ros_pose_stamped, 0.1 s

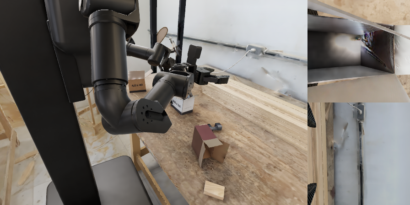R 502 -205 276, 99 -2 -10, -2 -100 3, 95. L 416 19 16, 0 -54 -84, -100 0 0, 78. Camera -114 -754 576, 37 78 -51, 90 -43 0
right_pose: {position: {x: 0.5020, y: -0.2050, z: 0.2759}, orientation: {x: 0.742, y: 0.005, z: 0.671, w: 0.019}}
right_gripper: {position: 0.0946}
left_pose: {position: {x: 0.4156, y: 0.0194, z: 0.0164}, orientation: {x: 0.679, y: -0.677, z: 0.200, w: 0.201}}
left_gripper: {position: 0.0780}

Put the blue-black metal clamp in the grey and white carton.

right_pose: {position: {x: 0.4772, y: -0.2087, z: 0.2400}, orientation: {x: 0.770, y: -0.037, z: 0.636, w: 0.029}}
left_pose: {position: {x: 0.4156, y: 0.0195, z: 0.0165}, orientation: {x: 0.680, y: -0.677, z: 0.200, w: 0.201}}
left_gripper: {position: 0.0715}
